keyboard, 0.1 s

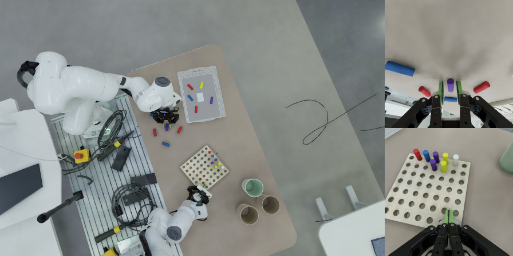R 59 1408 -119, 40 76 51, 79 0 -62, 0. L -139 1420 213, -2 90 -43, 100 1 -4, 29. Camera 1437, 0 99 14, 100 0 0

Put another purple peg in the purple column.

L> a1 r1 x3
